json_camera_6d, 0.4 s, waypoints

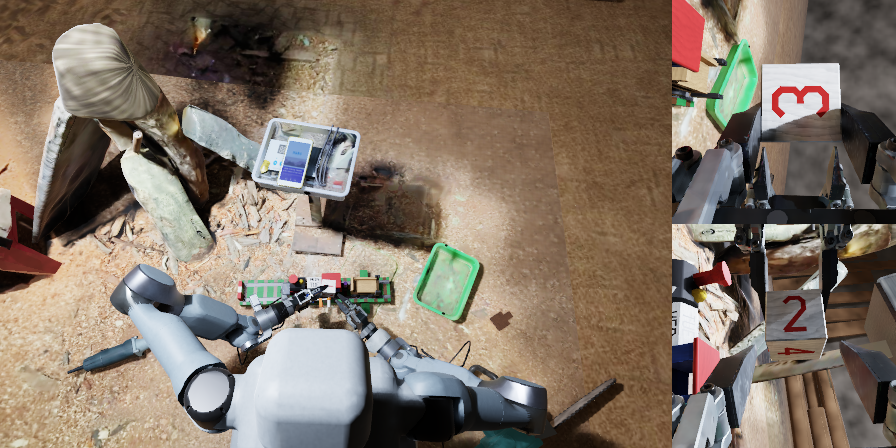R 10 251 1286, -69 -67 29, 13 -50 -86, 57. L -38 221 1298, 85 -37 37, 15 -50 -85, 45. Camera 1568, 0 -40 -92
{"right": {"position": [0.010, 0.251, 1.286], "rotation": [-0.716, 0.552, -0.427, 0.126, -0.500, -0.857], "gripper": 0.057}, "left": {"position": [-0.038, 0.221, 1.298], "rotation": [-0.505, -0.779, 0.372, 0.150, -0.504, -0.851], "gripper": 0.045}}

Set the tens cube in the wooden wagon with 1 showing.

{"right": {"position": [0.025, 0.268, 1.279], "rotation": [-0.715, 0.551, -0.430, 0.127, -0.502, -0.855], "gripper": 0.058}, "left": {"position": [-0.024, 0.201, 1.266], "rotation": [-0.367, -0.895, 0.254, 0.259, -0.361, -0.896], "gripper": 0.000}}
